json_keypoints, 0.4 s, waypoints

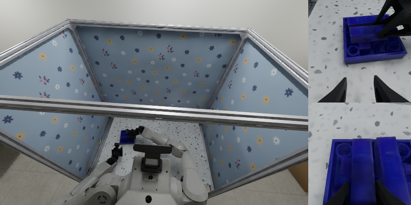R 539 294 67, -10 74 -67, 99 13 0, 35. L 397 343 108, 83 1 -55, 1 -100 0, 36. Camera -77 -6 1347, 67 3 -74, 7 -100 2
{"right": {"points": [550.7, 205.5, 146.7, 511.4, 290.3, 66.5, 566.3, 297.8, 66.7]}, "left": {"points": [297.3, 341.7, 174.3, 397.6, 314.5, 108.0, 396.9, 371.0, 107.9]}}

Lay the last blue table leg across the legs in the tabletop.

{"right": {"points": [554.1, 205.3, 158.2, 516.0, 290.2, 77.7, 570.3, 297.3, 78.0]}, "left": {"points": [297.1, 341.7, 174.2, 397.4, 314.6, 107.9, 396.7, 370.8, 107.7]}}
